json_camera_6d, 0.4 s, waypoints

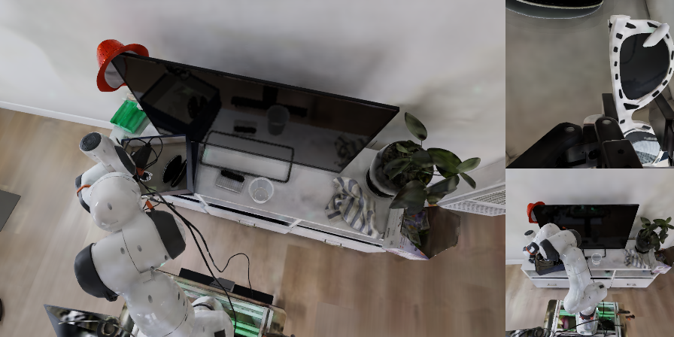R -491 19 1152, 1 31 95, -26 92 -30, 27. Camera 1329, 0 -31 -95
{"arm": {"position": [-0.491, 0.019, 1.152], "rotation": [0.965, 0.246, -0.090, -0.262, 0.918, -0.297], "gripper": 0.027}}

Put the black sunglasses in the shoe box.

{"arm": {"position": [-0.516, 0.006, 1.162], "rotation": [0.968, 0.237, -0.087, -0.253, 0.921, -0.297], "gripper": 0.000}}
